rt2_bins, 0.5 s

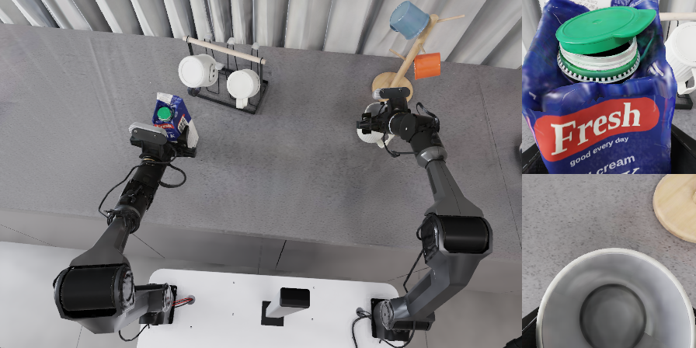R 502 -260 100, 61 12 -78, 19 -98 0, 79. L 404 286 149, 96 -15 -24, -15 -99 0, 65. Camera -42 47 893, 41 1 -91, 6 -100 2

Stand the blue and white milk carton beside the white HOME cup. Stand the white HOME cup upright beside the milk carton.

0 123 165 128 129 127 167 108 118 79 128 128 129 117 134
